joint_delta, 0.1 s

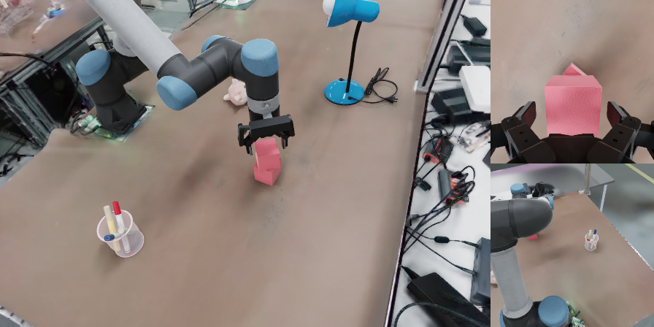R joints -198 -65 97 -122 -90 38, 622 -58 115, 0 0 -100, -83 -56 0, 85. Camera 882 -603 762, -34 56 -76, 90 42 -11

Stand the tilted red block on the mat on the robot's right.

R498511508481500501496
